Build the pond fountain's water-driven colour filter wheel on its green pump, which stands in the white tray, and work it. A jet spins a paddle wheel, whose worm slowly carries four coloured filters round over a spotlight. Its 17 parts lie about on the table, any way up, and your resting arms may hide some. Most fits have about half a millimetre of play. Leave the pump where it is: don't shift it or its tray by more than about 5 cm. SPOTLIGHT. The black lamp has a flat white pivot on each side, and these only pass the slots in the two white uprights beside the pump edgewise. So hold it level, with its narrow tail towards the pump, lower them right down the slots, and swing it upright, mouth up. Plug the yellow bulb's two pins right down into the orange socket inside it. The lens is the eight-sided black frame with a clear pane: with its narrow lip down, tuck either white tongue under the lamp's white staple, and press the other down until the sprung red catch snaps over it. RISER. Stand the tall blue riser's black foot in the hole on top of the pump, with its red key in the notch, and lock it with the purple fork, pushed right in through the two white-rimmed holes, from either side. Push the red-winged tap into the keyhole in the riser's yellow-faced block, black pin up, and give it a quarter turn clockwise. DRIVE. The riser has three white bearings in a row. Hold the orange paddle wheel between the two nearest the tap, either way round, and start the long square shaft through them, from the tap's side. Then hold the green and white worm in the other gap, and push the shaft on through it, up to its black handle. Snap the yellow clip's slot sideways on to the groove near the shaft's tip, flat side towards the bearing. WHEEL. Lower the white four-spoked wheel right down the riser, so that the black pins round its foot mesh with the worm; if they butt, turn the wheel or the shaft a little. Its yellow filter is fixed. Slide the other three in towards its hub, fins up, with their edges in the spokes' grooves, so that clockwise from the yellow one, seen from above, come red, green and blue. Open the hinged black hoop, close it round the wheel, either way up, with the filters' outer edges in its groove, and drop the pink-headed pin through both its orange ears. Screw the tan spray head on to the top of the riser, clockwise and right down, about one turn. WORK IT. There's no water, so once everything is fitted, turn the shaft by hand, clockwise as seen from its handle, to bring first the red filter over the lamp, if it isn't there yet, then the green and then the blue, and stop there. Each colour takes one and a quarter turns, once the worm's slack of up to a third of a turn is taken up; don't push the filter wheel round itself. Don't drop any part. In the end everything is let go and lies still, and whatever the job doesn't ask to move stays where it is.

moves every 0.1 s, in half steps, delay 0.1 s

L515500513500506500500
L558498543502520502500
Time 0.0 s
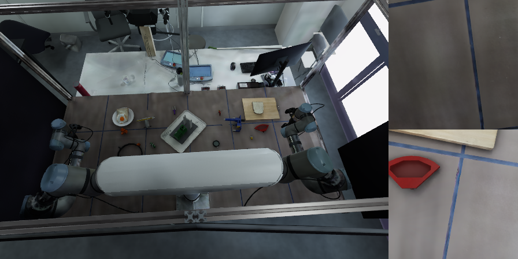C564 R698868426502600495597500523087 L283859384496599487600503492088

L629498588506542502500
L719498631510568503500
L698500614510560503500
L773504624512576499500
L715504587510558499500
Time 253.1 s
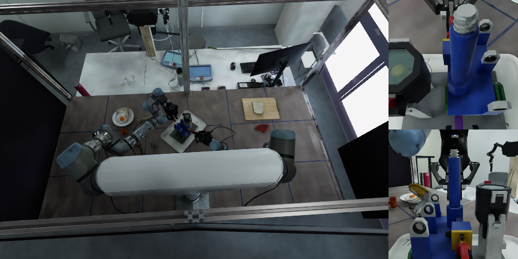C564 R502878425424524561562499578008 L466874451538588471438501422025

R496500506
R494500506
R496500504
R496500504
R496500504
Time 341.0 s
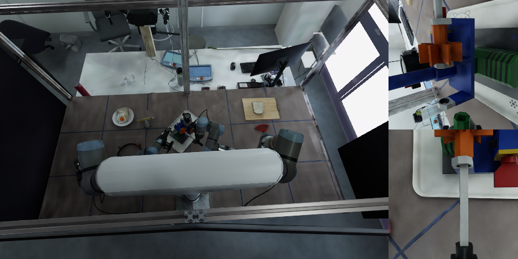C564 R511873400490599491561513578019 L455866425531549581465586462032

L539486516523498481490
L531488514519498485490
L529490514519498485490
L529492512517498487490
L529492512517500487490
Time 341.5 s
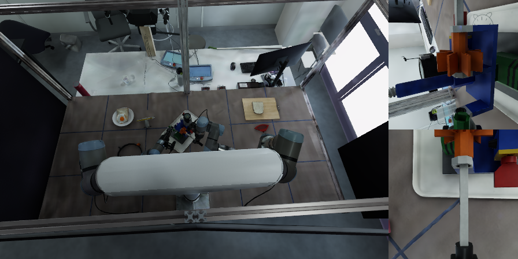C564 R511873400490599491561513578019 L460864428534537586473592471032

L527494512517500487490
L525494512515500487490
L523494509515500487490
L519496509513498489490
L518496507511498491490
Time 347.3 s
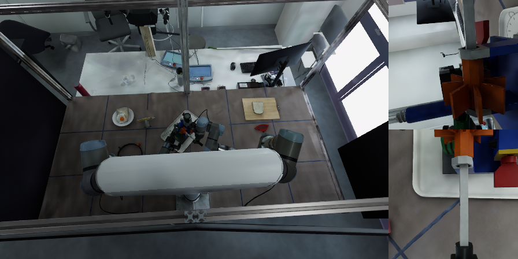C564 R511873400490599491561513578019 L471866433537509592483599497032

L504502496
L504504498
L504504498496500498490
L502504500496500496490
L502504500496500496490
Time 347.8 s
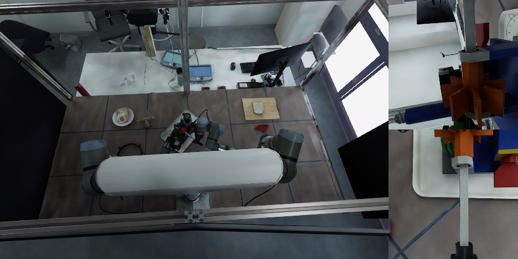C564 R511873400490599491561513578019 L472867433537510592484599496032

L502504500496502494490
L500504500496502494490
L500504500496502496490
L500504500
L500506500496500496490
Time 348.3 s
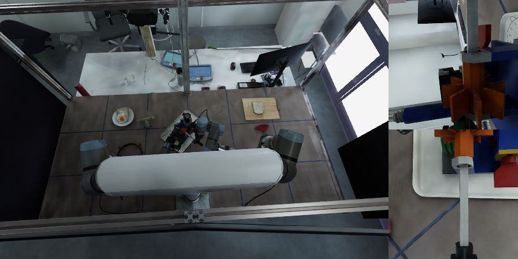C564 R511873400490599491561513578019 L472867433538510592488599494032

L500508502
L500508502496500496490
L500510502494500496490
L502510502
L502508502
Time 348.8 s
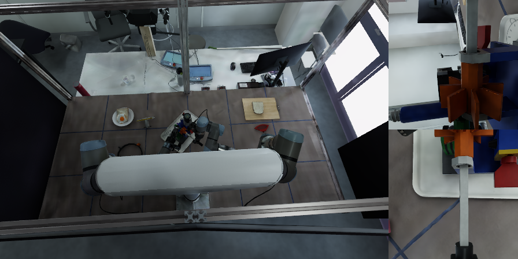C564 R511873400490599491561513578019 L472868433538511592490599492032

L500508502
L500508502
L500508502
L500508502
L502506502
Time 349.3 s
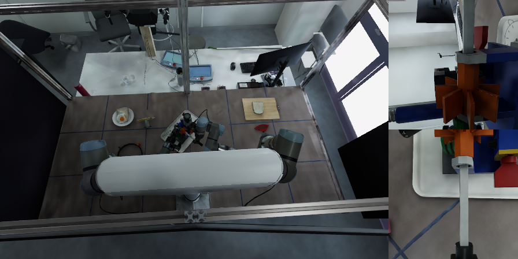C564 R511873400490599491561513578019 L472869433538512592490599491032

L502504502
L502504502
L500504502
L500504502
L500506502
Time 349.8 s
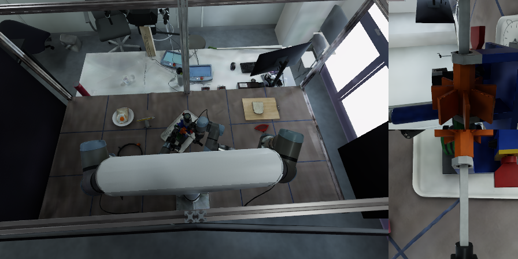C564 R511873400490599491561513578019 L472870433538512592490599491032

L500504502
hold
hold
hold
hold
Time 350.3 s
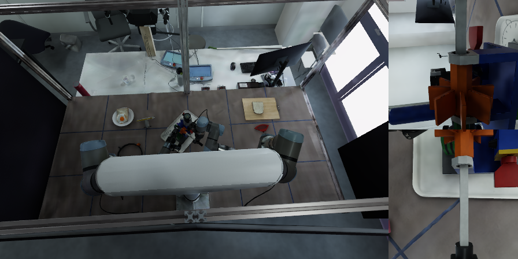C564 R511873400490599491561513578019 L472871434538512592490599491032

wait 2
R498500498492500508490
R498498498481498513490
R498498498473498518490
R500498498469498522490
R500500498466498526490
R500500498464498528490
R500500498473498520490
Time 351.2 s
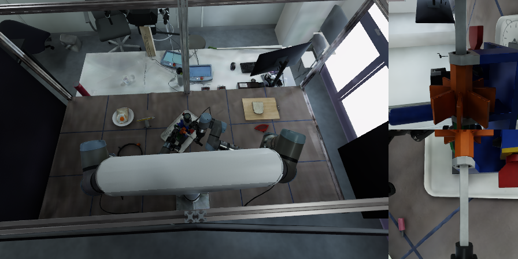C564 R510873400478594475558533574019 L472871434538512592490599491032

R500500498481500515490
R502500500490500507490
R502500500494500504490
hold
hold
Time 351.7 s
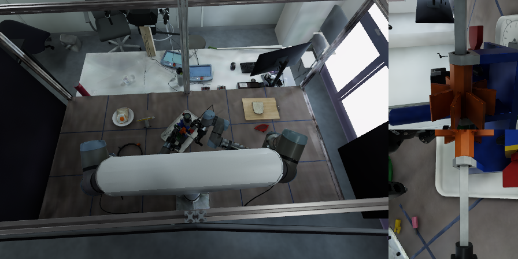C564 R510873400474591469556541572019 L472871434538512592490599491032

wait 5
R498500502
R496500502
R494500504
R492500506500500502490
R490500505
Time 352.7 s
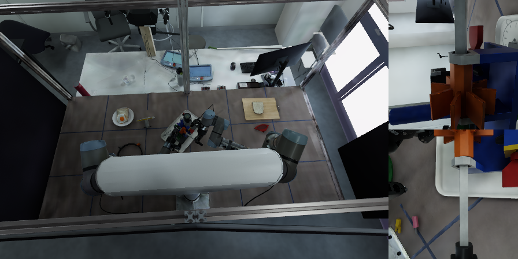C564 R510873400474591468556541572019 L472871434538512592490599491032

R490498505500498504490
R490498507
R488496507502500504490
R500500500500500500490
R500500500
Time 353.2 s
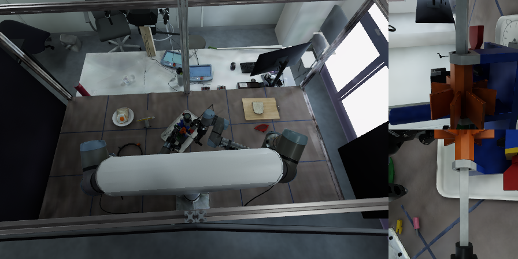C564 R510873400473591468555542572019 L472871434538512592490599491032

hold
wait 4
R498498500498500502490
R496496500
R496496500496500502490
R494494500494500502490
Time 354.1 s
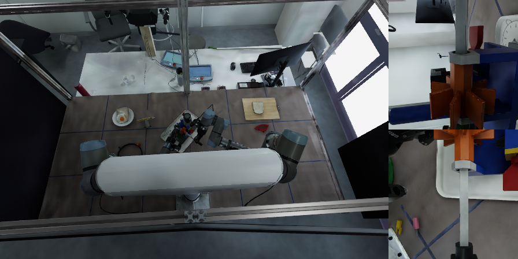C564 R510873400473591468555542572019 L472871434538512592490599491032

R492496502
R490496503
R490496503498502500490
R490496505
R490496505498504500490
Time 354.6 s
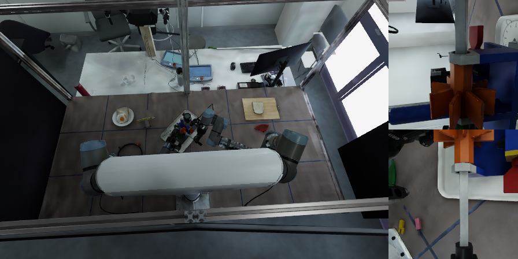C564 R509873401473590466556544571019 L472871434538512592490599491032

R490498505
R490498507
R489498509 L500500502
R489496509 L500500502498500498490
R490496507
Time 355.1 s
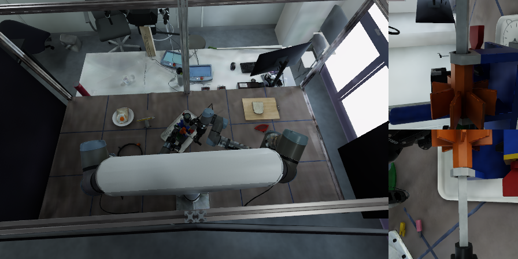C564 R508873401473590465557544570019 L472871434538512592490599491032

R500500500 L500500500500500500490
R500500500
R502500498
hold
hold
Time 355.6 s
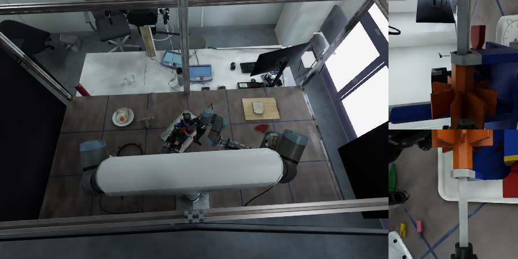C564 R508873402472590465557544570019 L472870434538512592490599491032

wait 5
R498498498
R496498500500498500490
R496496502500500502490
R494496502500504502490
R492496504502508502490
R492496506500510502490
R494498508498512498490
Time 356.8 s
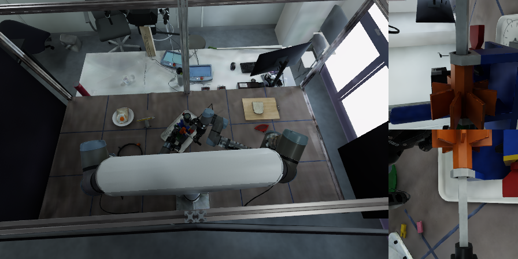C564 R507873401471590466558545568019 L472870434538512592490599491032

R493498510498508498490 L500500500
R493498510 L500500502
R491498512500500498490
R500500500500500500490 L500500500
hold
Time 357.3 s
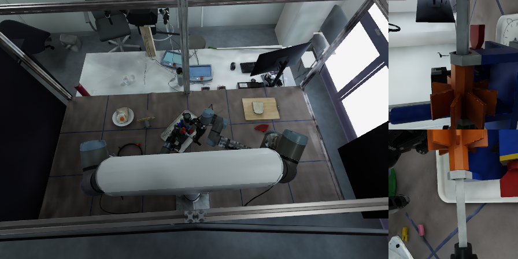C564 R507873401471589466560545566020 L472870434538512592490599491032

hold
hold
hold
hold
hold
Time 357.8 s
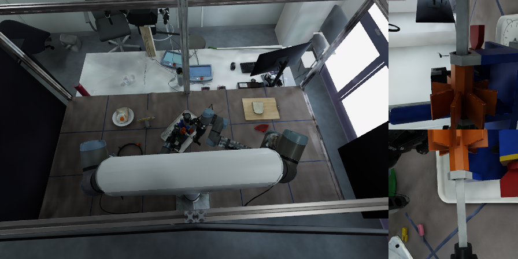C564 R507873401471589466560545567019 L472871434538512592490599491032

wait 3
R500498502500496500490
R500498504502492500490
R500498506504488502490
R500496508506488504490
R497496510506494504490
R495496512504502504490
R493496512504508502490
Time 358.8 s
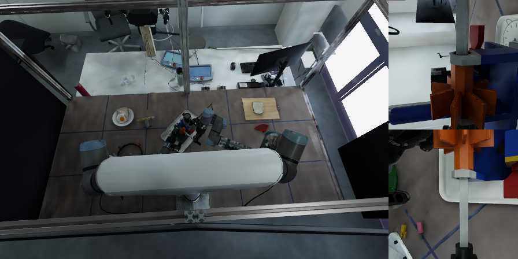C564 R507873401471590466556544570019 L472871434538512592490599491032

R493498512500512500490
R495498510498510498490
R495500510498508498490 L500500498
R495500510500502500490
R493498512504498502490
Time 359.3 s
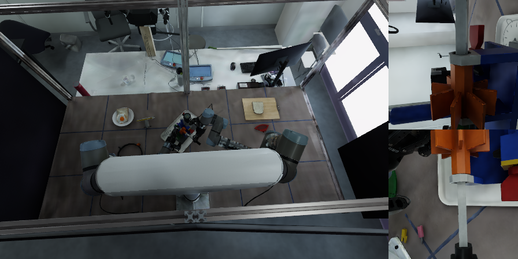C564 R506873402470590467559545567019 L472871434538512592490599491032

R493498512506494506490
R493498512509492511490
R491498512509496511490
R493498512508498506490
R500500500500500500490 L500500500
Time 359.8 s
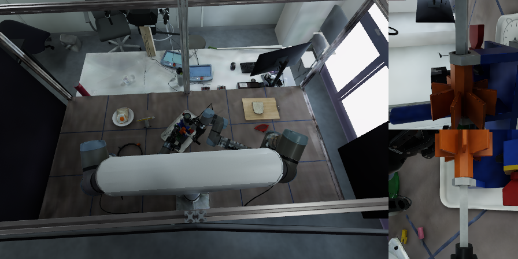C564 R505873403468589468556545570019 L472870434538512592490599491032

R500500500500500500490
hold
hold
hold
hold
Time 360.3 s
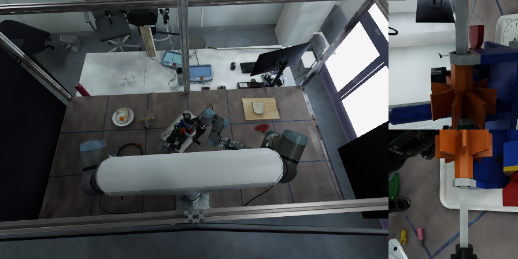C564 R505873403468589468556545570019 L472871434538512592490599491032

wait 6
L498500500500500500514
L498500500500500500507
L498500500500500500507
L498500500500500500507
L500500500500500500507
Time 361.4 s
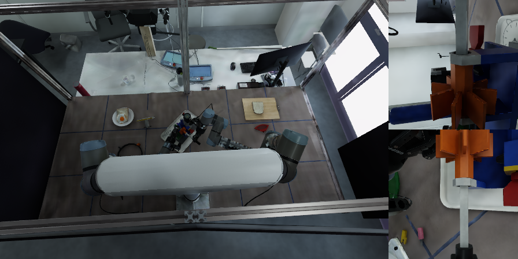C564 R505873403468589468556545570019 L472871434538512592490599491042

hold
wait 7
L495496490
L491494479
L488492471
L479472449
